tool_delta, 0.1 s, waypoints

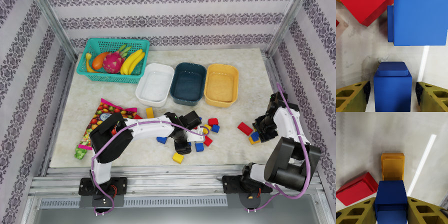R 384 872 366, 2 100 5, 28 4 -96, 31. L 57 918 340, 24 97 2, 13 -1 -99, 51. Camera 939, -2 87 49, 100 2 0

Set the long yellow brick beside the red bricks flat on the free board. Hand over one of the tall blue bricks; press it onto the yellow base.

R498502507496497500469 L500499500499501500501
